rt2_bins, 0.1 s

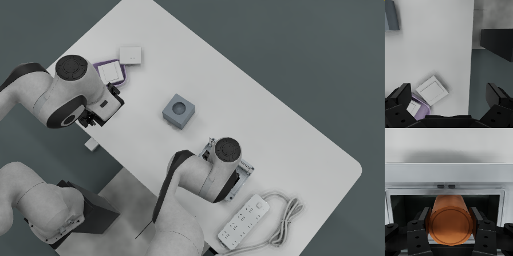R 461 -118 128, 2 2 -100, -7 100 2, 43. L 330 252 315, 1 2 -100, -100 0 -1, 85. Camera 224 -202 1424, 21 18 -96, 66 -75 0

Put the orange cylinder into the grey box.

0 128 128 126 128 128 128 245 128 128 128 128 128 128 0
